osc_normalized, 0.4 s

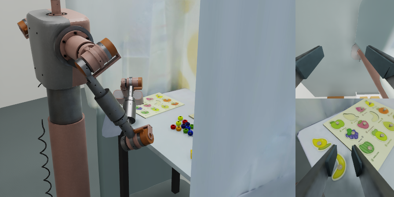R 361 -5 53, 45 55 -71, 78 -63 0, 27. L 446 414 90, -3 0 -100, 3 -100 0, 78. Camera -524 -1581 860, 49 78 -39, 85 -53 0

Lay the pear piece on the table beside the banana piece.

[0.301, 0.135, 0.001, -0.007, 0.005, 0.026, 0.29, 0.000, 0.000, 0.000, 0.000, 0.000, 0.000, -1.00]
